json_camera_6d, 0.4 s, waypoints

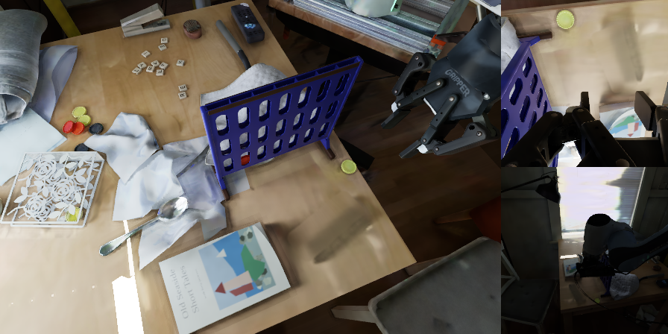R 215 -43 391, -29 52 80, 25 85 -46, 50. Camera 535, 0 -47 -88
{"arm": {"position": [0.215, -0.043, 0.391], "rotation": [0.924, -0.073, 0.376, 0.254, 0.851, -0.460], "gripper": 0.050}}

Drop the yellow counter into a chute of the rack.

{"arm": {"position": [0.219, -0.022, 0.558], "rotation": [0.920, -0.076, 0.385, 0.258, 0.856, -0.448], "gripper": 0.050}}
